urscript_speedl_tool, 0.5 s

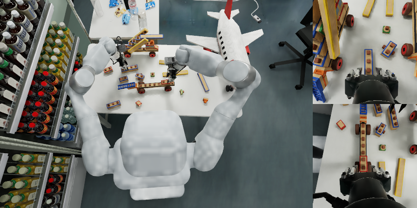R 67 1092 545, -25 97 -2, -10 0 100, 41. L -223 1163 685, 25 97 6, 23 0 -97, 47. Camera 1216, -1 95 32, 100 1 0

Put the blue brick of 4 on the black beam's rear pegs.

speedl(in_tool([0.000, 0.000, 0.000, 0.00, 0.00, 0.00]), a=5) # right
rq_move(138) # right
speedl(in_tool([-0.001, 0.000, 0.041, 0.00, 0.00, 0.00]), a=5) # left
rq_move(119) # left
